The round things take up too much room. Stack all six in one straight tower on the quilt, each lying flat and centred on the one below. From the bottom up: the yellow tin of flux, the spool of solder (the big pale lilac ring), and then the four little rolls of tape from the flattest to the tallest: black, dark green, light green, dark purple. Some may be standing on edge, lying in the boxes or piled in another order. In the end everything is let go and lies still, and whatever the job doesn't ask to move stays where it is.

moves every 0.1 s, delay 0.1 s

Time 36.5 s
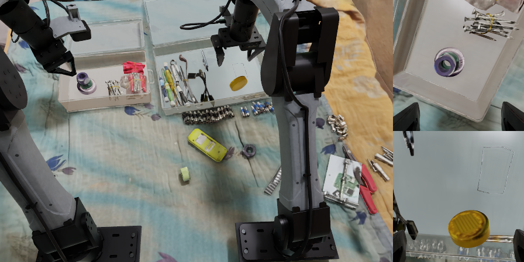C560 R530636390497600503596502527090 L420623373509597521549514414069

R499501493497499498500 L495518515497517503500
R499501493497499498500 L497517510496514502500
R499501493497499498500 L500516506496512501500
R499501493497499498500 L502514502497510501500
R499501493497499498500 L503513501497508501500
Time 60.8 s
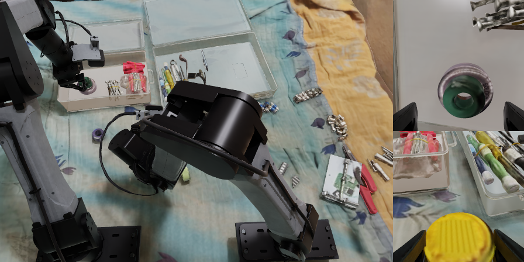C560 R472654350493537593600504506055 L418646381508598517528514405073

R501507500 L502513499
R501507500 L502512499
R501507500 L502512499
R501507500 L502513499497500500500
R501507500 L502512499497500500500
R501507500 L502512499497500500500
R500505500 L501512499
R499502501 L501512499
L502512499
L502512499
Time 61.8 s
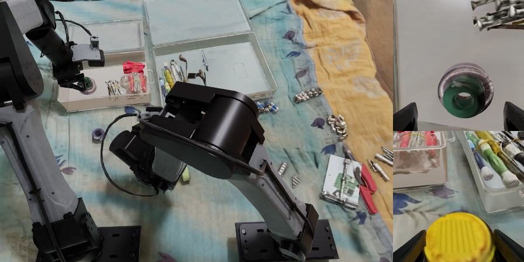C560 R473655350494537593600504505055 L418646381508598517528514405073

L502512499
L502512499
L502512499
L501510499
L501505500
L501500502
L501498502
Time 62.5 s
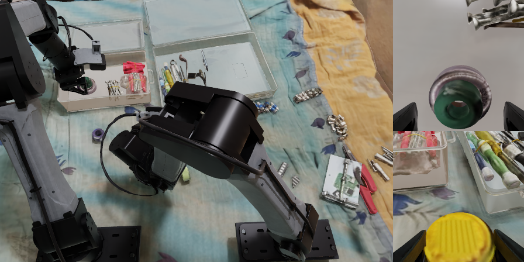C560 R472655350494537593600504505055 L418649380508599514528511405073

L501498502
L501498502
L501498502
L501498502
L501498502
L501499502
L501498502
L501498502
R500501499499500500529 L501498502501500500460
R500501499499500500529 L501498502501500500460
R500501499499500500525 L501499502501500500460
L501498502500500500464
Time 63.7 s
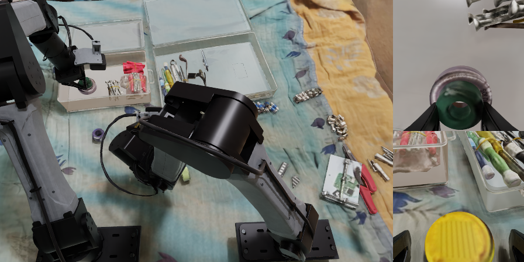C560 R473656350494538592600503506083 L418649380508599514528512405036

R500498501 L501498501500500500465
R499498501 L501498501500500500465
R499497501 L501498501500500500465
R500489493 L501488501
R502480485 L501477501
R508473479497499500500 L501463498499499500490
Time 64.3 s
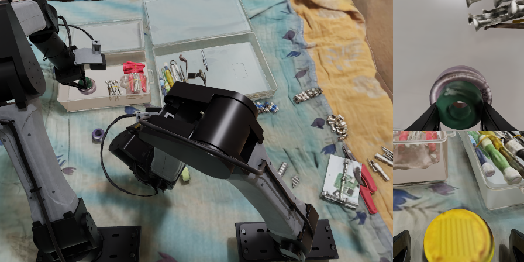C560 R473656348494540591600501506083 L418647380508599514528511405036

R514465476494497499500 L500453495
R515468482494498499500 L501456492499498500490
R522479484491496496491 L500458479498498501490
R529490483488494493491 L499457468
R535494482486494492494 L498457463500498501490
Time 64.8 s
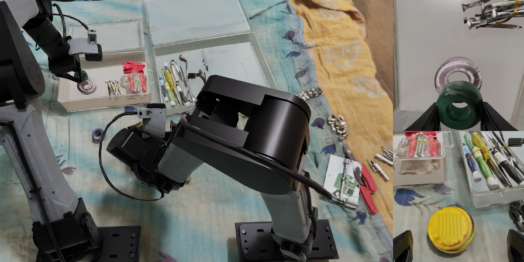C560 R479646341490550586599499512074 L419637375508599510528508404036

R536493486486493492500 L498465457500498501490
R537494488485492492500 L495475455500497501490
R537498488485492491500 L494484455499497501490
R536500487485491491500 L493487458500498502490
R536501487485490491500 L492488461502499503490
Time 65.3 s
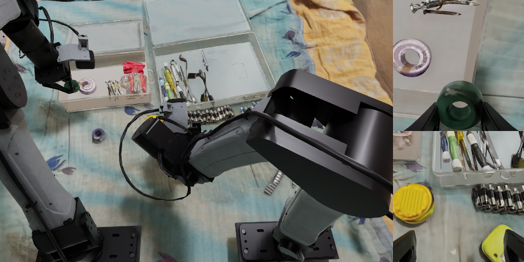C560 R491644338490563577598495517074 L419632359508599506532503405036

R536502486485490491500 L493489460502500503490
R537501486485489491500 L492495461502500503490
R537501485484488491500 L493502463502500503490
R536502484485488491500 L493507465502500502490
R538503482483487490500 L494516473502500502490
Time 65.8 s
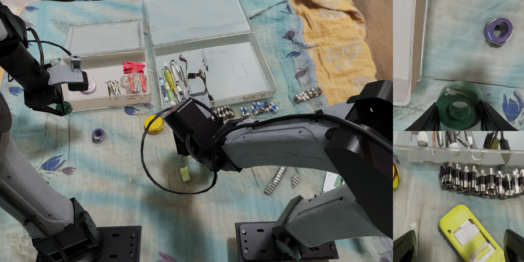C560 R506643336490577563596491526074 L419635341508600502535499406036

R541503480482486489500 L493523482503500503490
R535503482484488491500 L494520491503501503490
R535502481484487491500 L494519498504501503490
R535500482483486492500 L493518503504501503490
R529497486486487494500 L494517502503500502490
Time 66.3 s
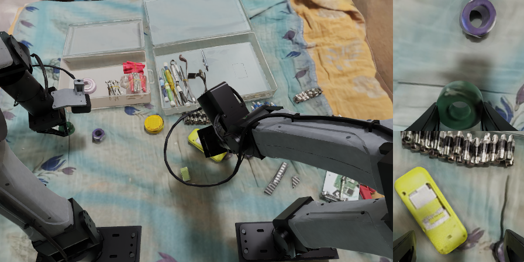C560 R524645331496591542592487537074 L418645336506600502536500407036

R526495488488487495500 L495516500
R522496488489487495500 L495513500
R522496489489488495500 L496511500
R520495492491489496500 L496510499
R511496494494491498500 L497507498
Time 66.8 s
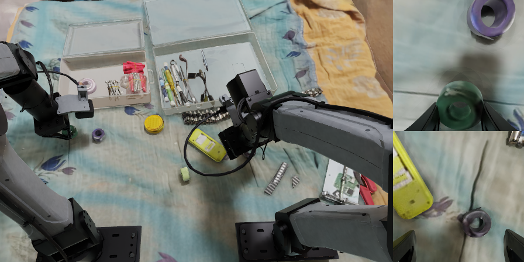C560 R534644329499596529588487546074 L418650337506600503536501407035

R507500494495492498500 L497505497
R506504495495493498500 L497504497
R506504498496494499500 L498505496
R506503500497495499500 L498506496
R505502501498495499500 L498505496
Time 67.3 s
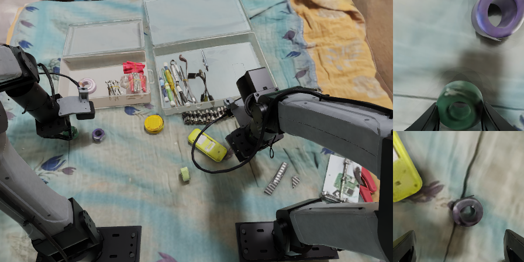C560 R537646327500597522585488551074 L418651337505600504536502407035

R505502501498495499500 L498505496
R505502501498496500500 L498504496
R503499501499496500500 L498504495
R500497502500497501500 L498503496
R498496502501497501500 L498502495
